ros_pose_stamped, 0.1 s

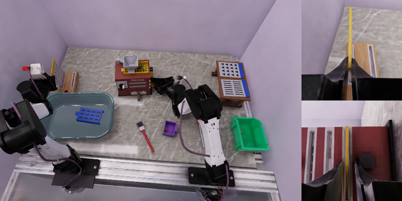R 470 -13 72, 79 62 -1, 0 0 -100, 19. L 394 498 148, 98 16 -11, 16 -99 0, 4. Camera -104 -37 849, 49 3 -87, 7 -100 1
right_pose: {position: {x: 0.4700, y: -0.0131, z: 0.0720}, orientation: {x: -0.637, y: 0.311, z: -0.308, w: 0.634}}
right_gripper: {position: 0.0194}
left_pose: {position: {x: 0.3939, y: 0.4982, z: 0.1476}, orientation: {x: -0.742, y: -0.060, z: -0.666, w: 0.052}}
left_gripper: {position: 0.0039}

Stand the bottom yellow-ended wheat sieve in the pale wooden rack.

left_pose: {position: {x: 0.3869, y: 0.4985, z: 0.1487}, orientation: {x: -0.751, y: -0.061, z: -0.656, w: 0.051}}
left_gripper: {position: 0.0000}
